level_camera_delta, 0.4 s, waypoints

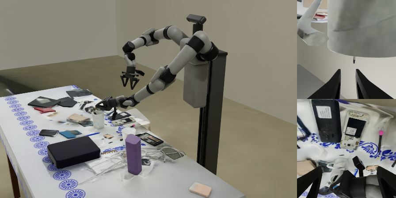R -130 634 1974, -15 98 -12, 68 1 -74, 74. L -319 727 1870, -95 24 19, -20 0 -98, 19. Camera 865, 0 34 94, 100 0 0

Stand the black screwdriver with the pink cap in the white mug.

R500500500500500500501 L594482459496496463501
